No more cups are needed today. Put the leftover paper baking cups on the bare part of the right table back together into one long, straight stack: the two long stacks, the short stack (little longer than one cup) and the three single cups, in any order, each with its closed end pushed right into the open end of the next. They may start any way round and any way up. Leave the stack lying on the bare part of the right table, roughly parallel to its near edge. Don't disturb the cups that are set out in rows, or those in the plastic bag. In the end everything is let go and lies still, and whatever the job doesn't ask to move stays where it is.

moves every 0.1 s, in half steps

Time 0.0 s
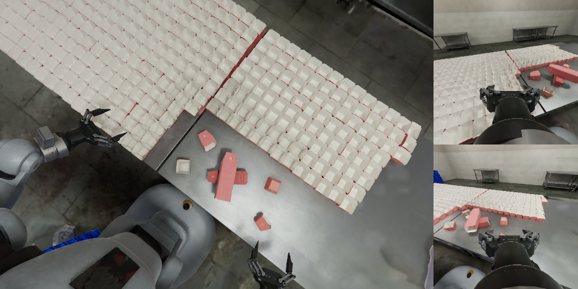C581 R546699200527559576594500466103e458658085 L415697302565556552560503420102e324651184

R503502524500500500473
R508504547500500500473
R504504594500498500480
R503506627500498500495e642540511
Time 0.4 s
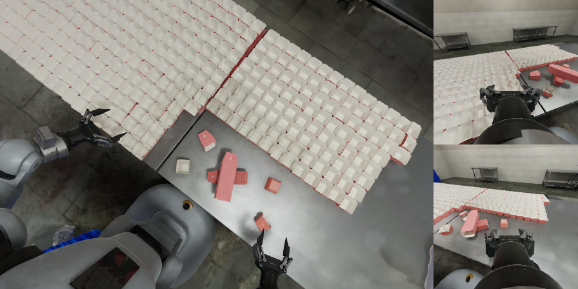C581 R549701212529559575593500464076e470663088 L415697302565556552560503420102e324651184

R481502645500488504500e753466478
R459516634490478506500
R442522605482478504500
R432518587480480504500e719430577
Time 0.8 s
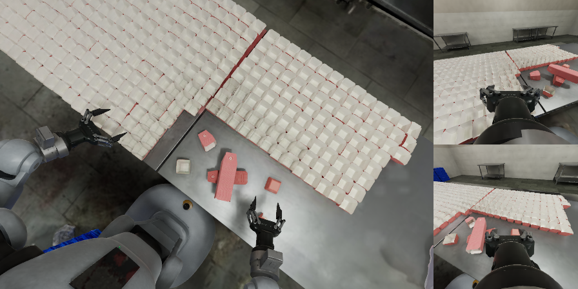C581 R540703237517565574596504474076e517656092 L415697302565556552560503420102e324651184

R420518565479482503500e675440593
R421518550479486501500
R408518536481490502500
R402518527484490501500e570504605
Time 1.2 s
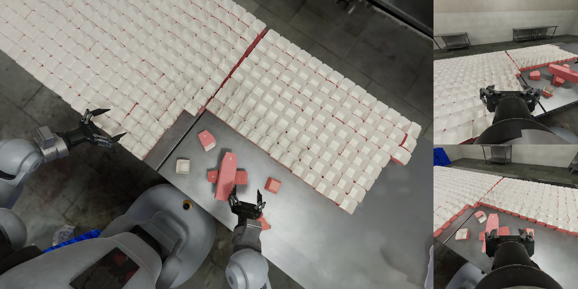C581 R523708246511576564598503480076e542651110 L415697302565556552560503420102e324651184

R399520514491492500500e534522575
R404522503
R431522499
R463518502
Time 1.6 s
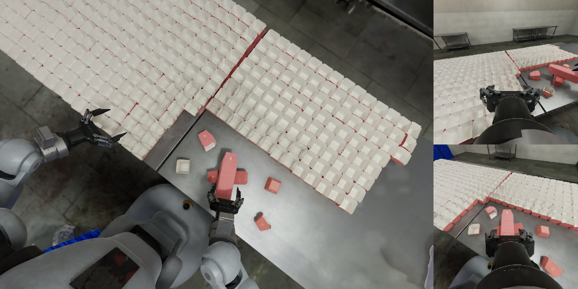C581 R508711247509577563598503483076e545656120 L415697302565556552560503420102e324651184

R494508504e515488514
R497506501e519484512
R505502498
R504502497
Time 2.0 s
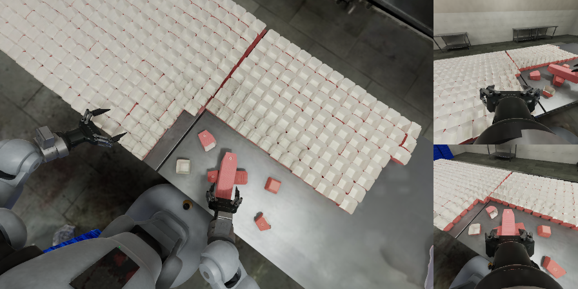C581 R507712247509577563598503483076e546655122 L415697302565556552560503420102e324651184

hold
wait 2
R503510508
R505522516
R506542532e511506532
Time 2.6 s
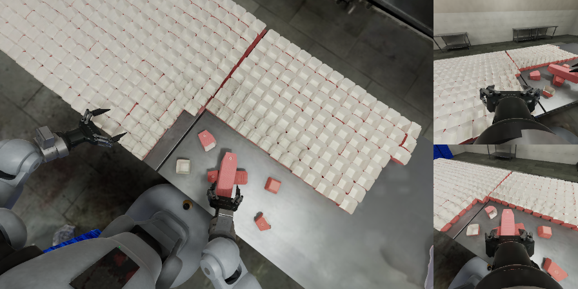C581 R508715250509577563598503483076e546656124 L415697302565556552560503420102e324651184

R507556544e512510547
R508554542
R505544534
R504528520
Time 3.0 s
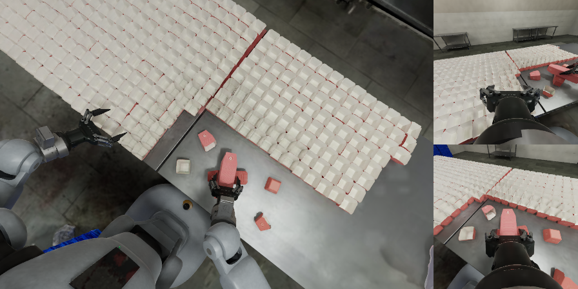C581 R509724257509577563598503483076e547659131 L415697302565556552560503420102e324651184

R501516512e518484522
R499506506e519480516
R504502502
hold
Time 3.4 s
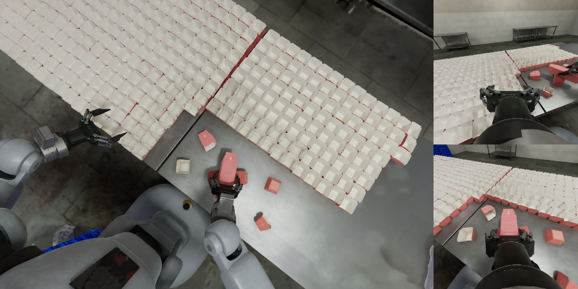C581 R509726258509577563598503483076e549658134 L415697302565556552560503420102e324651184

hold
hold
R501500498502500501466
R501500498502500501466
R499502497499500502476
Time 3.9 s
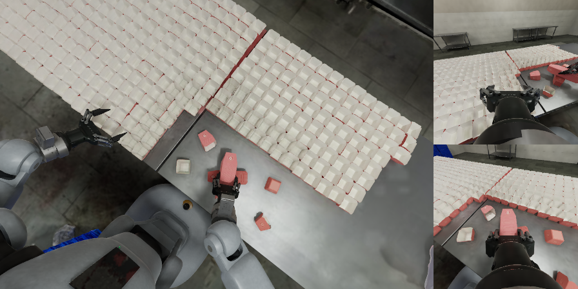C581 R509726258509577563598503482055e549657133 L415697302565556552560503420102e324651184

R498500499499500502488
R498500499500500500488
R498500499500500500488
R498486499
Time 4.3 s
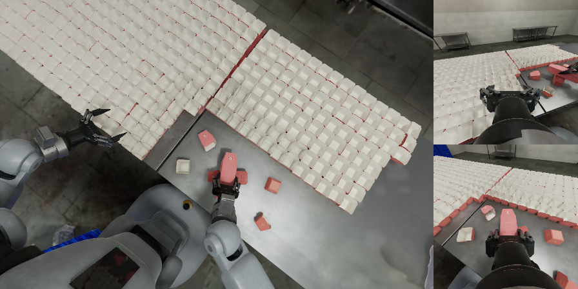C581 R509726258509577563598503482055e550656132 L415697302565556552560503420102e324651184

R498472499
R481452466503468499490
R465438431505436498490e544366421
R478456393503424495490e530340401
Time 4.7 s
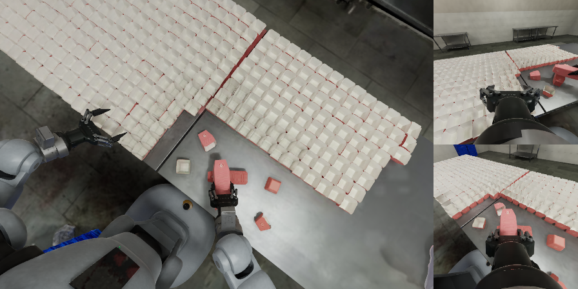C581 R502718248488576563599504513055e554642124 L415697302565556552560503420102e324651184

R484470385503422495490
R499508392500420496490
R510536404500418496490e494452468
R531576446500426496490
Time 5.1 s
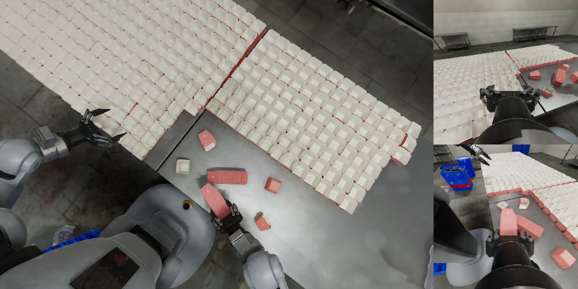C581 R499720229457576549576502565055e554626114 L415697302565556552560503420102e324651184

R543600486500440496490
R532580512501466498490
R520554514501488498490
R507534508
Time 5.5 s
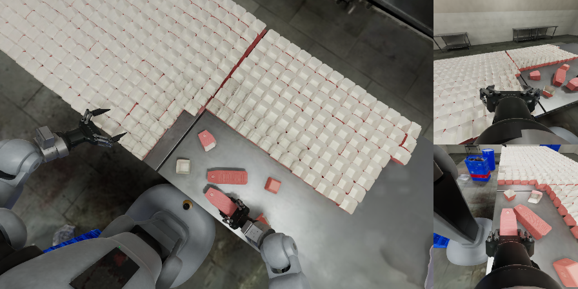C581 R504735229448577538560500580055e557633122 L415697302565556552560503420102e324651184

R500528504
R499518502
R499510502
R500502504
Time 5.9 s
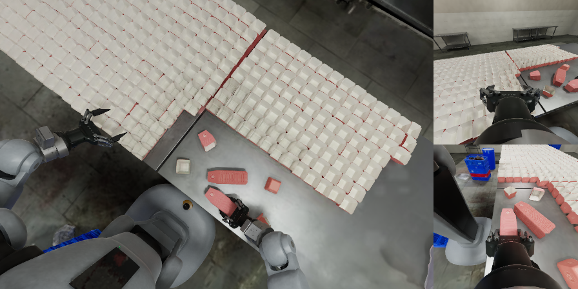C581 R504739229448577538560500580055e557635123 L415697302565556552560503420102e324651184

R500498504e495510497
R500496504e496508496
R499496506
R499496506
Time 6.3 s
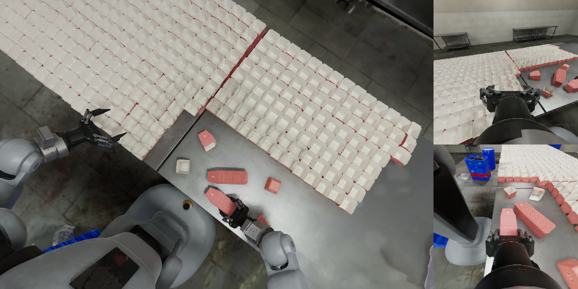C581 R504739229448577538559500580055e556636123 L415697302565556552560503420102e324651184

R500496504
hold
hold
hold
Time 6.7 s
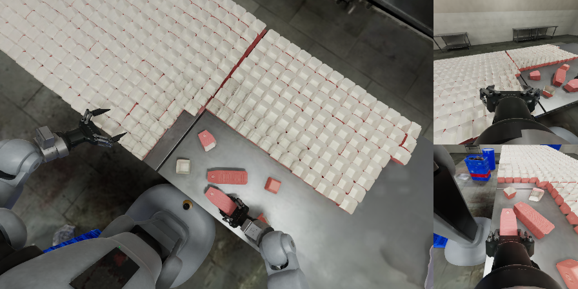C581 R504738229448576538559500580055e556636123 L415697302565556552560503420102e324651184

hold
R500500500500500500522
R500500500500500500522
R499500497498500499517
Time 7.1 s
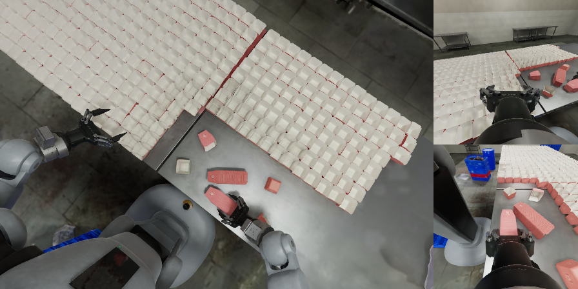C581 R504738229448576538559500580073e556636123 L415697302565556552560503420102e324651184

R499502497498500499505
hold
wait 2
R506488496
R513474493
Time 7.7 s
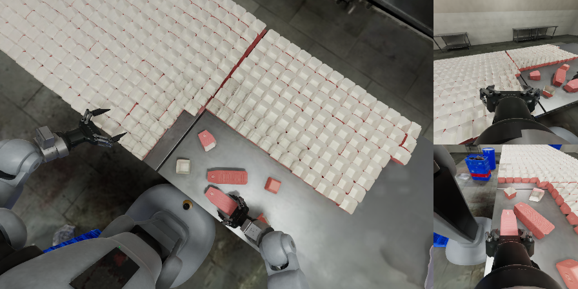C581 R505737229448577538559500581075e556635123 L415697302565556552560503420102e324651184

R526450484500490496500
R533434479500480491500
R563436478503456477500
R586446472501434467500
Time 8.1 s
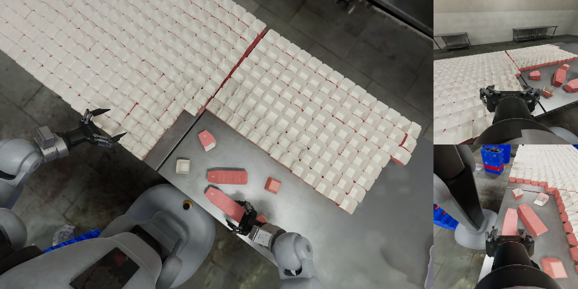C581 R513726222449583523536496593075e557629121 L415697302565556552560503420102e324651184

R615456475500430464500
R630466474502430465500e512498530
R629484471500430464500e509502527
R620496471500430464500
